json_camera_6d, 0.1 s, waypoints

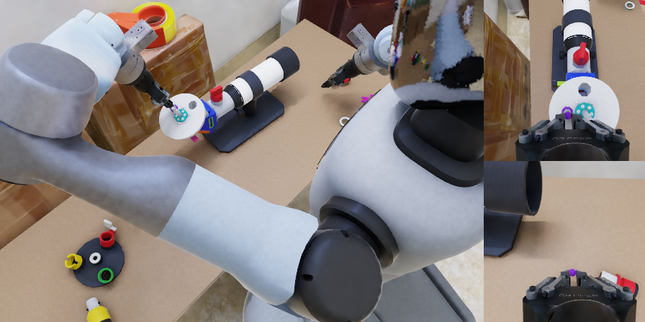R 257 -237 1199, -37 15 91, 67 -64 38, 11. L -178 -140 960, 28 26 93, 65 66 -38, 11. Camera 1415, 0 -51 -86
{"right": {"position": [0.257, -0.237, 1.199], "rotation": [-0.640, -0.756, -0.135, 0.671, -0.636, 0.381], "gripper": 0.011}, "left": {"position": [-0.178, -0.140, 0.960], "rotation": [0.706, -0.708, -0.016, 0.651, 0.658, -0.377], "gripper": 0.011}}

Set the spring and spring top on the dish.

{"right": {"position": [0.257, -0.237, 1.199], "rotation": [-0.645, -0.752, -0.137, 0.665, -0.641, 0.384], "gripper": 0.000}, "left": {"position": [-0.175, -0.138, 0.968], "rotation": [0.715, -0.699, -0.007, 0.644, 0.662, -0.384], "gripper": 0.000}}
